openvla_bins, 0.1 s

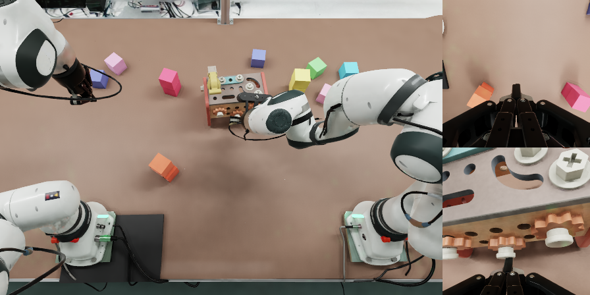R 74 -108 1053, -24 -11 96, 97 3 25, 1. L -393 -149 801, 0 35 94, -1 -94 35, 1. Camera 1040, 0 -35 -94

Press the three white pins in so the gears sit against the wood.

128 128 128 128 128 128 0 128 128 128 128 128 128 0
